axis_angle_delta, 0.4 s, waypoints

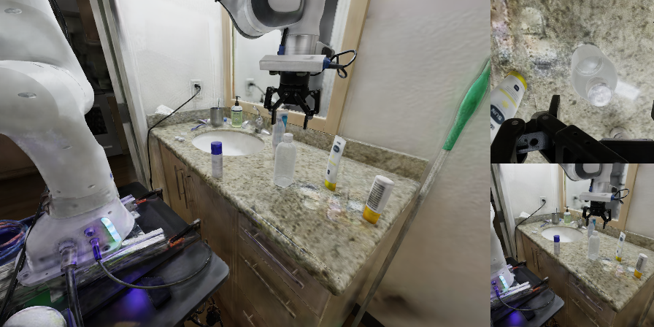R 456 -245 184, 0 0 -100, -26 97 0, 88. Camera -23 -515 330, 66 60 -45, 68 -73 2

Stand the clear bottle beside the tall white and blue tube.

position: 0.1 -0.1 -7.9; rotation: 0.12 0.98 0.14 0.4; gripper: 8.8
